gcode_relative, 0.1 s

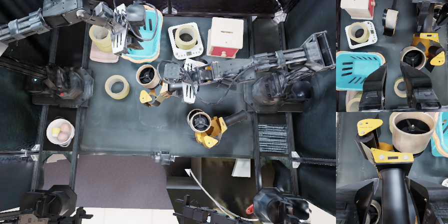R -50 -26 235, 3 55 -83, 100 -5 1, 45. L 70 98 334, 2 -58 -82, -100 -3 0, 24. Camera -280 -4 959, 18 0 -98, 3 -100 0

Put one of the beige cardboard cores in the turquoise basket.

T1 G91 G1 X9.0 Y-21.4 Z3.6 A0.3 B0.0 C0.8 S34.7
T2 G91 G1 X0.0 Y-17.2 Z-9.2 A2.3 B0.1 C-0.2 S23.7
